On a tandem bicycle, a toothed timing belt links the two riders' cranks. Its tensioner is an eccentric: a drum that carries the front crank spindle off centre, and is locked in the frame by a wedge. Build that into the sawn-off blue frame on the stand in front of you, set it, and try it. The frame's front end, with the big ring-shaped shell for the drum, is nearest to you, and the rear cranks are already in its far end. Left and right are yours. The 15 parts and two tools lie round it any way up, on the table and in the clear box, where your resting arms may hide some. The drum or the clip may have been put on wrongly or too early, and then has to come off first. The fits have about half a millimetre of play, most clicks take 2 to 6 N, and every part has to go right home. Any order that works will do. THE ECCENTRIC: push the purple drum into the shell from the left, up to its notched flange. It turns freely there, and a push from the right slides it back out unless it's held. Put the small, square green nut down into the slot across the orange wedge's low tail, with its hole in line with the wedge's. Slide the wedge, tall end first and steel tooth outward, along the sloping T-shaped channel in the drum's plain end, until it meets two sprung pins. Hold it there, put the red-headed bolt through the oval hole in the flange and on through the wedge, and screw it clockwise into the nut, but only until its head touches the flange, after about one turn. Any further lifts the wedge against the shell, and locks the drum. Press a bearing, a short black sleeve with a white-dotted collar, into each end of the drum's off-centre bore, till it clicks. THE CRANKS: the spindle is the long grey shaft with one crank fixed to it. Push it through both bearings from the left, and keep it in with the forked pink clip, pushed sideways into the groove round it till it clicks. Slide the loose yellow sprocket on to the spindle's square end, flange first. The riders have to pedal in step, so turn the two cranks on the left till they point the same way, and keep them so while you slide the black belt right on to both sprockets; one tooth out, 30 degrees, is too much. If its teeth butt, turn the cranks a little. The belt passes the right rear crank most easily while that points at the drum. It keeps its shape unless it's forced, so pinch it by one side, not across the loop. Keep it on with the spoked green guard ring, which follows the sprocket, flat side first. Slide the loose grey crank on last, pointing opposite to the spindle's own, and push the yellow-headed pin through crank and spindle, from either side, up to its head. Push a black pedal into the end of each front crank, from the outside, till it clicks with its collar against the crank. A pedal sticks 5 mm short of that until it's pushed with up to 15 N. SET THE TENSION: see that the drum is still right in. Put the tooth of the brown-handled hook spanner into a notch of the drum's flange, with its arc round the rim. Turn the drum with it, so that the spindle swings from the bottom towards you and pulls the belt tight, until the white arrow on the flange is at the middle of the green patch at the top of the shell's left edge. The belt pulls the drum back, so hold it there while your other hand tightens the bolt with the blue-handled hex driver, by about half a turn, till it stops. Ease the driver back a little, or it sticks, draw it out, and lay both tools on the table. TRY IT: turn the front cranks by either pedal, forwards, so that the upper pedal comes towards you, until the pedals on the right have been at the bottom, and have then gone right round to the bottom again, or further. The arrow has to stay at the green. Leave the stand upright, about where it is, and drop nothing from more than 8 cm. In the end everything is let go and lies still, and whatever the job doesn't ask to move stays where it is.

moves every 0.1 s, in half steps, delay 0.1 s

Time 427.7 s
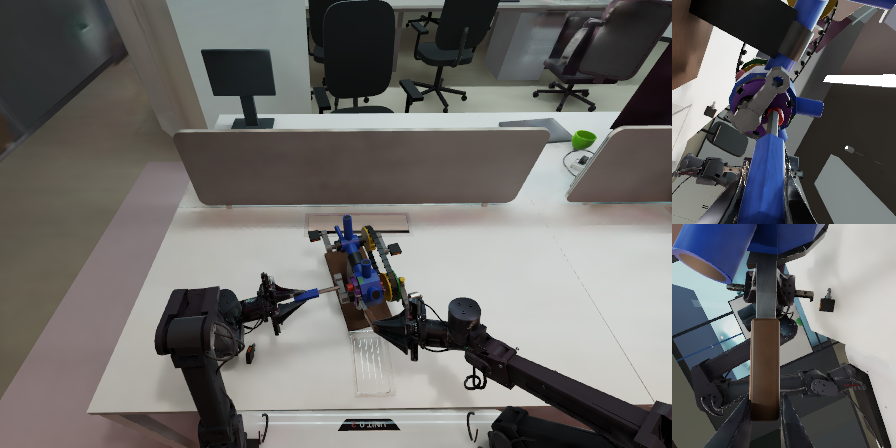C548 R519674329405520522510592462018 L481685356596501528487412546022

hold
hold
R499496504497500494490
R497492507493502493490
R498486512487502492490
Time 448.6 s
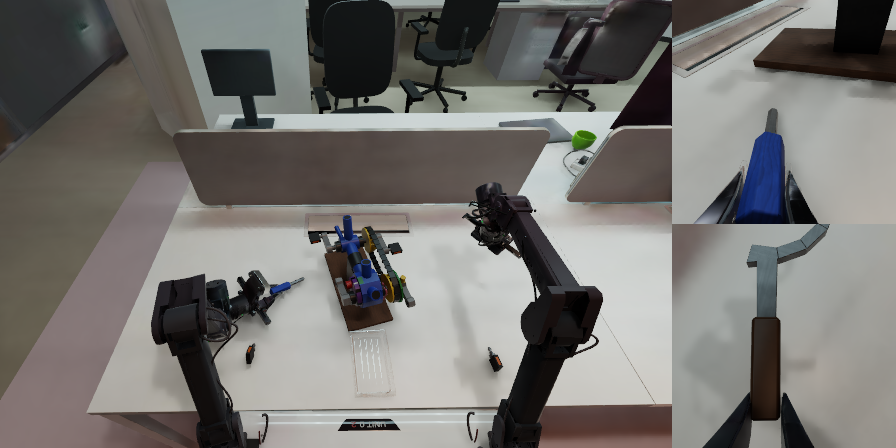C548 R608682391534588532560505420018 L458715378573532560561511421023

R521530475502510488490
R519538465503510490490
R519552453500510488490
R518532469503508490490
R518528471503508490490
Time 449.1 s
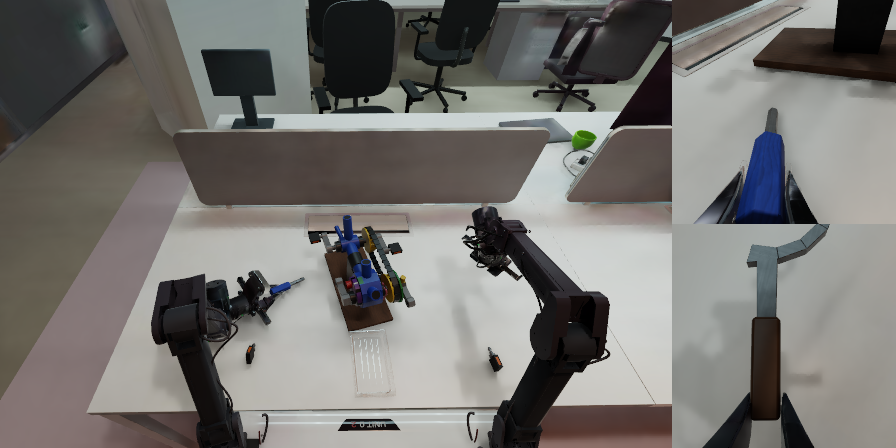C548 R609694382537588529558502418018 L458715378573532560561511421023

R517538463503510490490
R516554447499510490490
R515532465501508490490
R516528469503508490490
R517536461504508489490
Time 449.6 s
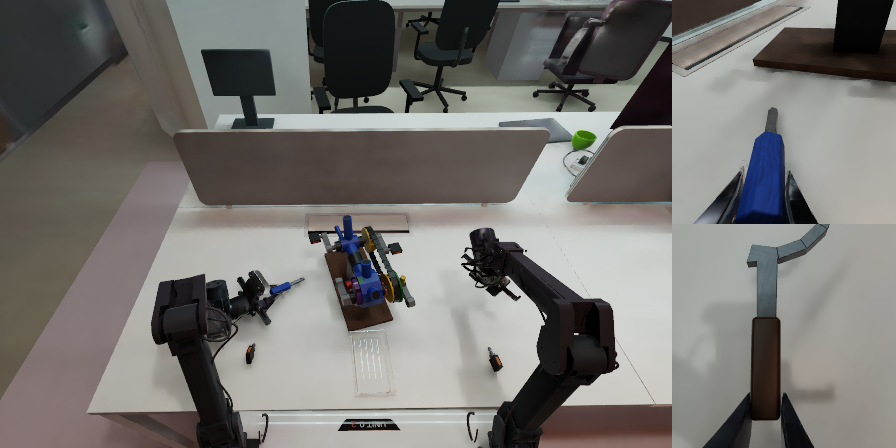C548 R609703374539588527556501417018 L458715378573532560561511421023

R515544451501508490490
R515538461501508492490
R514532472503508492490
R515526478503508492490
R514522488503506492490
